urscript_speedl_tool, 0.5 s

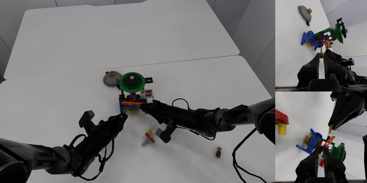R 26 588 370, -81 35 47, -42 -90 -6, 10. L -52 581 327, 50 36 79, 50 -87 8, 10. Camera 688, 0 80 60, 100 0 0

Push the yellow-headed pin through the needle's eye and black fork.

speedl(in_tool([-0.023, 0.002, 0.010, -0.01, 0.03, -0.01]), a=5) # right
rq_move(255) # right
speedl(in_tool([0.001, 0.003, 0.002, -0.01, 0.00, 0.00]), a=5) # left
rq_move(255) # left
